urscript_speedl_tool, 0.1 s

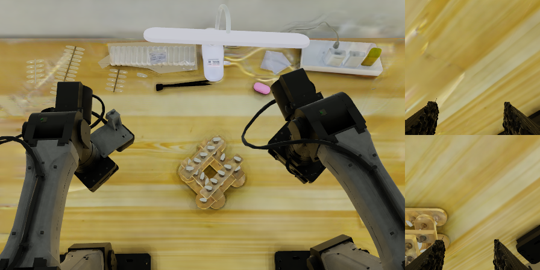R 170 809 195, 0 100 -1, 72 -1 -69, 42. L -216 855 192, 0 100 -1, 72 -1 -70, 54. Camera 967, 0 96 30, 100 0 0

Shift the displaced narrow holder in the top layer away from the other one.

halt
